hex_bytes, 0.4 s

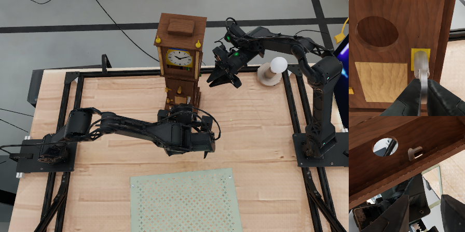R 99 842 508, -79 29 -54, 45 87 -19, 20. L 13 867 425, 16 38 91, 99 0 -17, 4. Camera 1009, -3 91 41, 100 4 0

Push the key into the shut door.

800800800800800800BEA8167FD81F7FD7FE807FFF
